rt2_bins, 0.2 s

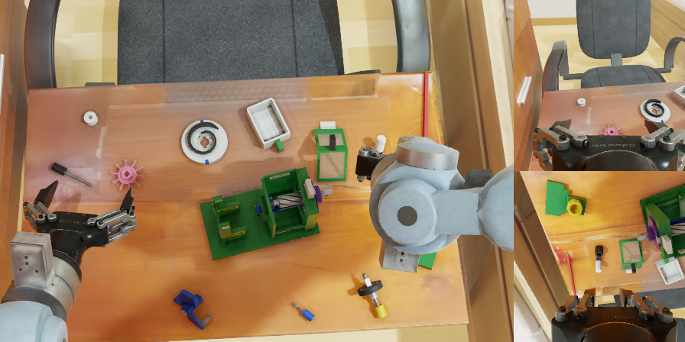R 420 -193 165, 49 -8 -87, 17 99 1, 35. L 408 210 131, 79 -13 -60, -15 -99 2, 104. Camera 102 -2 1099, 31 -2 -95, -5 -100 0

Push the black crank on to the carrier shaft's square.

0 131 122 108 129 130 124 169 128 128 128 128 128 128 0
